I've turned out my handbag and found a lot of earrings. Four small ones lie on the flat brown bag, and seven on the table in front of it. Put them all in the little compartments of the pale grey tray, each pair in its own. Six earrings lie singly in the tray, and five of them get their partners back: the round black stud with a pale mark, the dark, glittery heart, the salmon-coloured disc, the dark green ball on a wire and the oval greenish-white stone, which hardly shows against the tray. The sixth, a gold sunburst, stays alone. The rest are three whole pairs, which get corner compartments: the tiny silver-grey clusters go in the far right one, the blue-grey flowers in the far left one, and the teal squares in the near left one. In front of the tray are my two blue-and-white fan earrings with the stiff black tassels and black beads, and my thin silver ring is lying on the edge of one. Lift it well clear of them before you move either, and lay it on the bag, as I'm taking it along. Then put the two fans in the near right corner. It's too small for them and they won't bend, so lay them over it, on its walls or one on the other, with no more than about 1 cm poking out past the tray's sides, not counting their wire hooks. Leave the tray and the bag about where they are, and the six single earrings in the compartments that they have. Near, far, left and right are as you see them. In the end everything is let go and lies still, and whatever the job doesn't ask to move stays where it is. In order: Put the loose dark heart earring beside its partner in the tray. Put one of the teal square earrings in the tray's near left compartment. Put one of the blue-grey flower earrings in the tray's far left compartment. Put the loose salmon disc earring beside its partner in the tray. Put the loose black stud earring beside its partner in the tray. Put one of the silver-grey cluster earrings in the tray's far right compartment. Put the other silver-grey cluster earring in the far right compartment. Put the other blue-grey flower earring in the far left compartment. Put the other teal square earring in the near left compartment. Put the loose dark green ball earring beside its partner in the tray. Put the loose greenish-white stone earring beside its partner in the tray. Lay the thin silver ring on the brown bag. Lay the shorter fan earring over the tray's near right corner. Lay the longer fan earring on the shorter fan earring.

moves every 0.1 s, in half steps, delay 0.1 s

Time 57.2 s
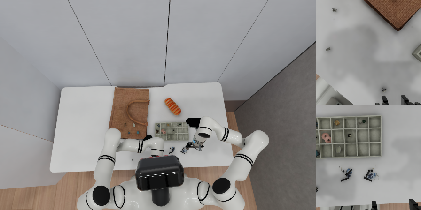C569 R550783291501599490600500503059e599704285 L497813284500600501572499570027e445719289

L493502486498482500500
L493504484498482500500
L498502491498490500500
L499500496
hold
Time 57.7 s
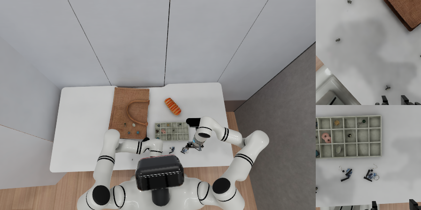C569 R550783291501599490600500503059e599704285 L496813282500600500564500577027e444721288

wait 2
L494520501
L493536505
L492540507
L497526503
L498520502
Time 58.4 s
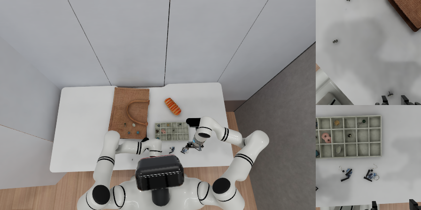C569 R550783291501599490600500503059e599704285 L495819283500600499564500577027e444723287

L500520502
L498520502
L498516500
L500516500e506498501
L500516502e506498501
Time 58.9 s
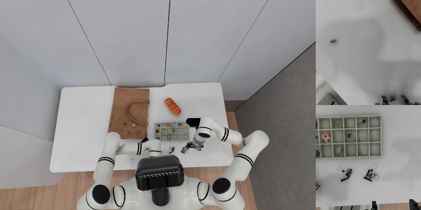C569 R550783291501599490600500503059e599704285 L494824283500600499563501577027e444724286

L500510502
L500506502
L502506500
L500506500502500500473
L500504500502500500473
